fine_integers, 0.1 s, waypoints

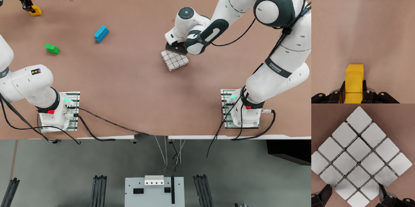R 324 -172 18, 0 0 -100, 34 94 0, 84. L 623 734 43, -1 0 -100, -99 -16 1, 31. Camera -289 -20 1163, 24 -1 -97, -2 -100 0
32353,-17229,1824,5476,30914,-9,8446,62331,73435,4323,23899,-20313,-86,3145

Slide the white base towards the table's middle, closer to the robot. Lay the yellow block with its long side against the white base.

33098,-17436,3849,5392,30984,24,8454,62313,73281,7088,23953,-20367,-29,0
